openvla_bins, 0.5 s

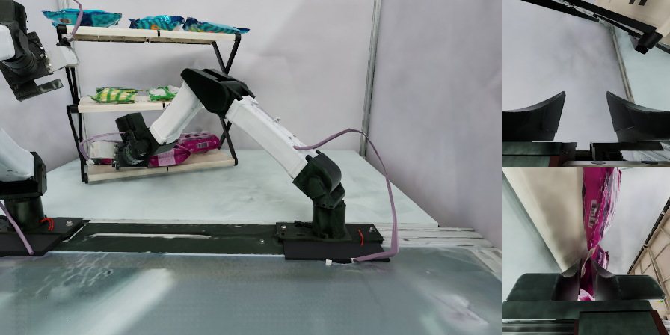R -359 -27 1047, -52 10 85, -5 -99 9, 19. L -578 -221 831, -33 1 94, 41 90 14, 84. Camera 324, 0 -96 -28

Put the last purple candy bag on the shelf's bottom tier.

128 130 128 128 127 128 98 128 128 128 128 128 128 255
